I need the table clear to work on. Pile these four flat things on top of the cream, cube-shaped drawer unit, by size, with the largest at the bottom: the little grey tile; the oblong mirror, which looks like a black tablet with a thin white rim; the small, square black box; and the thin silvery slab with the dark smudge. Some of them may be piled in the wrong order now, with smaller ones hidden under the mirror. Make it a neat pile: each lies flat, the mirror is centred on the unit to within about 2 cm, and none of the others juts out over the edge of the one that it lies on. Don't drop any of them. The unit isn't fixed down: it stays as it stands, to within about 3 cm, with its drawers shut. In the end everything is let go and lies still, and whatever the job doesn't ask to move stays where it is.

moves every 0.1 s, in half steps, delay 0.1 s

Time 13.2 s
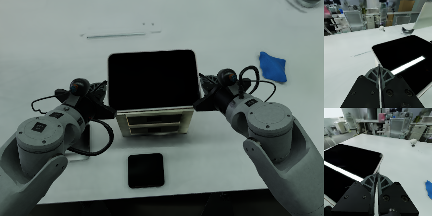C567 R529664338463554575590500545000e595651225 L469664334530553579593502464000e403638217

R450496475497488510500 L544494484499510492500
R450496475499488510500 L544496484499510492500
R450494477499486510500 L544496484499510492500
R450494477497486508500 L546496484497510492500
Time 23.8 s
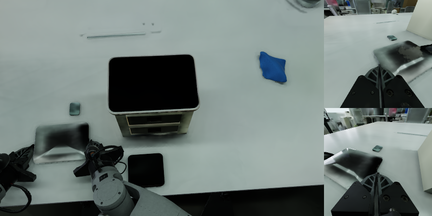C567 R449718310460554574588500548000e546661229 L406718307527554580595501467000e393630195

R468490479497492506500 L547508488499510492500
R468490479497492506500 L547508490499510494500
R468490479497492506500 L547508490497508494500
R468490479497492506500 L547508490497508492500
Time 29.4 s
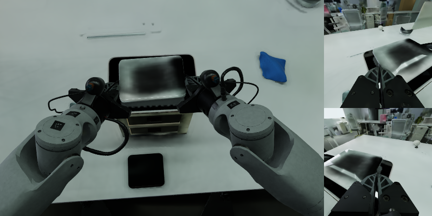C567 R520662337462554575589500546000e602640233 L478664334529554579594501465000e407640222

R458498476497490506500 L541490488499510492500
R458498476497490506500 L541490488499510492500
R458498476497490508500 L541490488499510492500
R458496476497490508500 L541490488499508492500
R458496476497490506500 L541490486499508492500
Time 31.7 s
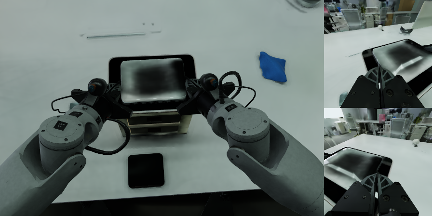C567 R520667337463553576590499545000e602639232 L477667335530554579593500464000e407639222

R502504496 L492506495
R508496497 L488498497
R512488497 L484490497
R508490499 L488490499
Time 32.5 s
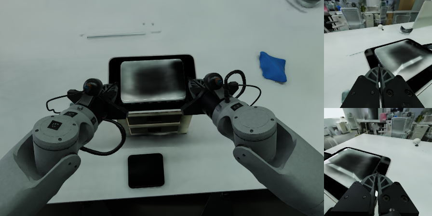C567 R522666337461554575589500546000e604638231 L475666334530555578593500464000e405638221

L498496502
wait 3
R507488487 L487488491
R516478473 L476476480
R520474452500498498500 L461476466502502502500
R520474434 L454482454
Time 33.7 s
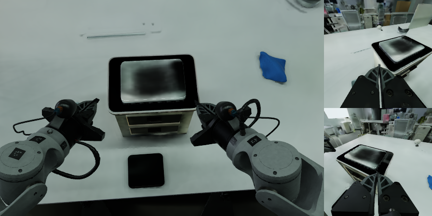C567 R524661313458553573586499550000e615631218 L463665318534552578592501460000e393627205

R468592415496490500500 L508614412496508502500
R469604427496490500500 L518616417494508503500
R469618441496492500500 L531610423494508499500
R474624451496494500500 L537606427496506500500
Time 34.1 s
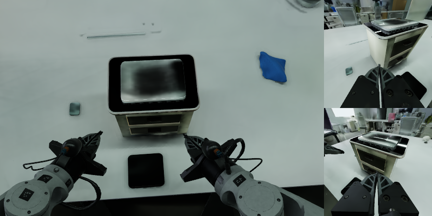C567 R518677300454553571583499556000e616633212 L465683305537553576590502456000e391625197

R478622456494494499500 L540600431496506500500
R482616460496494500500e474546476 L540592435496504500500
R485598466e474542478 L533576445
R489586469496498500500 L529566450496502498500
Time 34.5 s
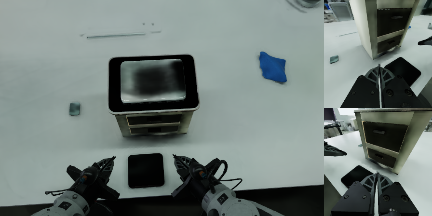C567 R513701292450554568580499559000e611641209 L473703291539554575588502453000e394632194

R488562475 L520550462
R490550477 L515544469
R493526487 L510524483
R499512494 L505510490
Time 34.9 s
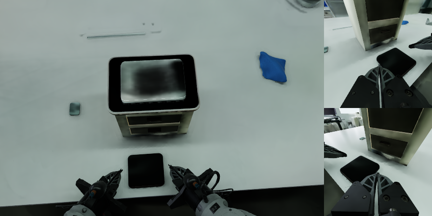C567 R511710288449554567580500560000e609645207 L476710286540554574588501452000e396635193

R502504498
hold
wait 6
R498512500 L502514502500502500500
R496526502 L504526502
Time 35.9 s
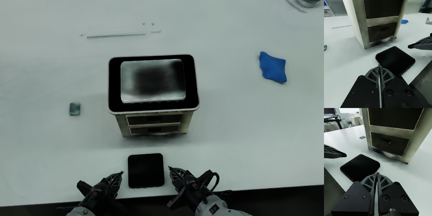C567 R511711288450555567580500560000e608646207 L476712285540554574588500452000e396636193

R494532501 L504532504
R494532501 L505530507
R492522499 L510520503
R488514495 L512512499
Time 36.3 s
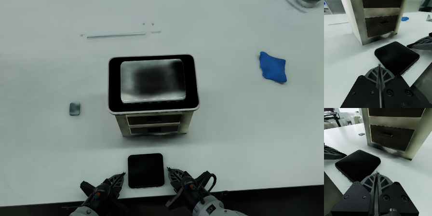C567 R510717288450555567580500560000e606648207 L477718286541554573587500451000e399640193

R488506495 L510508497
R490508495 L509510495
R487504491498498500500 L513504493498502500500
R483500488498496502500 L517502491498504498500
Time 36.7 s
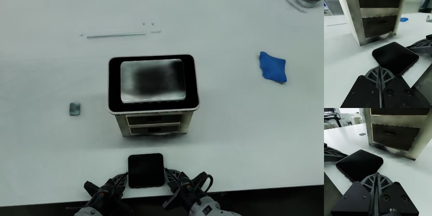C567 R508718288450554568580499560000e604650207 L479718286541553574587501452000e400641193

R479498486498496504500 L521500490498506496500
R479498486498496504500 L521500490498504496500
R475496484498494504500 L525498488498504496500
R472494481497494506500 L529496487498506496500
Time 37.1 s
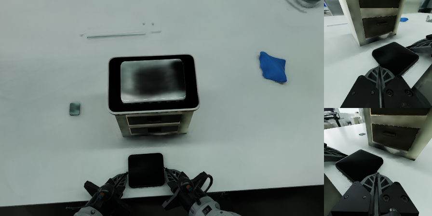C567 R508718288450554568580499560000e604650207 L479718286541553574587501451000e400642193

R468492481497494506500 L534494485497506494500
R464490479497492508500 L537492485497508492500
R460488476497492510500 L540490484499508492500
R460488476495492510500 L540492484499508492500
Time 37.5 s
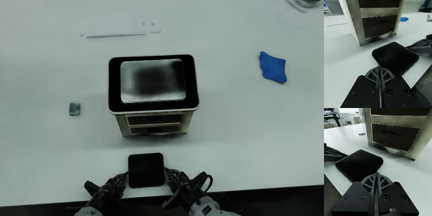C567 R508718288450554568580499559000e604650207 L479718286541553574587501451000e400642193

R462490476495492508500 L540492484499508492500
R460490476497492508500 L540492484499508492500
R460488476497492508500 L540492484499508492500
R462490476497492508500 L540492484497508492500
R462490476497492510500 L540492484497508492500
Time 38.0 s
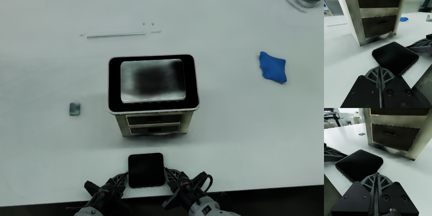C567 R508718288450554568580499559000e604650207 L479718286541553574587501451000e400642193

R460488476497492510500 L540490484499508492500
R460490476495492508500 L538490483499508492500
R460490476495490508500 L538492483499508492500
R460488476497492508500 L540492484499508492500
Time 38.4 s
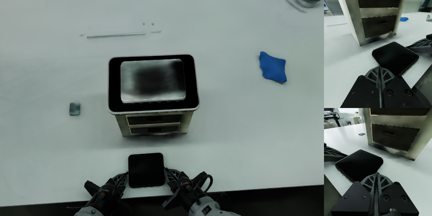C567 R508718288450554568580499559000e604650207 L479718286541553574587501451000e400642193

R460488476497492510500 L540492484499508492500
R460490476497492510500 L538492483497508492500
R460474478497490510500 L541476488499506490500
R457460482497490510500 L545460490499506490500
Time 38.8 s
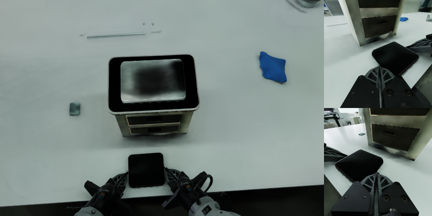C567 R508718288450554568580499559000e604650207 L479718286541553574587501451000e400641193

R457442484497490510500 L545442494501506490500
R459430488499492512500 L542432498503508490500
R461414486501492512500 L542416498503508490500
R461404484499492512500 L541406496501508490500
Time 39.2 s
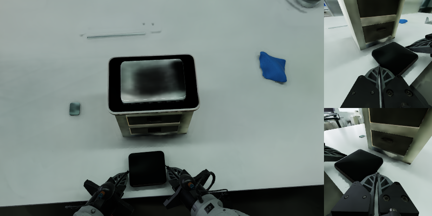C567 R509711288451555567580499560000e607647208 L480711286540554574587501452000e398639193

R463388483499492512500 L541390494501508490500
R466376479499490510500 L541380490503506490500
R468368481501490510500 L541372492503508492500
R467368483501492512500e512484497 L539372493503508492500
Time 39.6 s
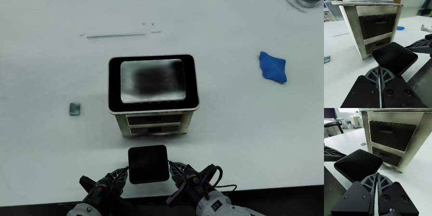C567 R510693289451556567580499560000e611642208 L482693286540555573588500452000e394632194

R468368493501492512500e506492503 L538372505503508490500
R470374497499490512500 L539376510501510492500
R470380517499490510500 L539380530503508492500
R469386531501490510500 L538386544505508492500e515526535
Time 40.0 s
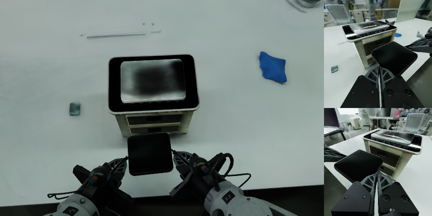C567 R512670293451557566580500560000e613638212 L483670290541556572587500451000e392627199

R467402553503490510500 L540402566505508490500
R466420565501490510500 L541420578503508488500
R463446575499490510500 L542442588503510488500
R460462581499490510500 L544456594503510490500
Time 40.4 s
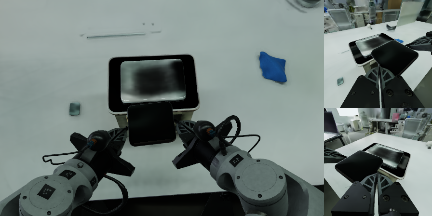C567 R512656311451555568581499559000e609639222 L484657308541555573587501451000e397633209

R459486573497488508500e474486566 L544476586501510490500
R460498567497488508500e476478560 L547488579501510490500
R457510548497488508500 L547500562501510490500e529498559
R455514534497488508500 L548502549501510490500e522492550
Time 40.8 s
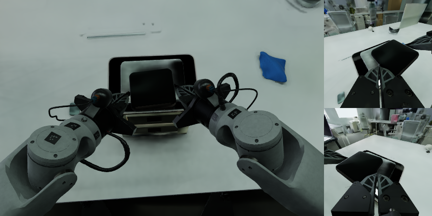C567 R513656330451554569581499559000e604637233 L485658327541554573587501451000e404636221

R452516518495488508500 L545504532501512492500
R451514506497488508500 L546500520501510492500
R451506487497488510500e493494515 L546492502501510490500
R452498476495488510500e497492510 L547486490501510490500
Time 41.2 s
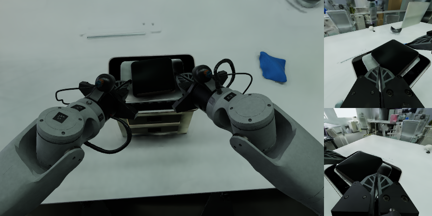C567 R513660337451554569581499559000e601636237 L485662334541554573587501451000e406636226

R452494472495486508500 L547482486501512490500
R453494470497486508500 L548482484499512490500
R453494470497486508500 L548482484499510490500
R453494468497488508500 L546482484501510490500
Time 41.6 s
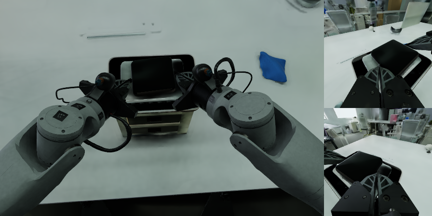C567 R513660338451554569581499559000e602635237 L485662334541555573587501450000e406636226

R451492467497488508500 L546482484501510490500
R451492467495486508500 L546482484501510490500
R451494467495486508500 L546482484501510492500
R451492469497486508500 L546482484501510492500
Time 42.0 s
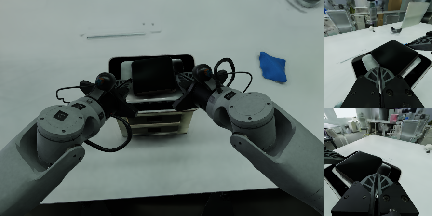C567 R513660337451554569581499559000e602635237 L485662334541554573587501451000e406636226

R451492469497488508500 L546482484501510492500
R451494469497488510500 L546482484501510490500
R449498469497492510500 L543486486501516490500
R447504469497496508500 L541490488501520490500
R439504466495496510500 L535492491499520492500
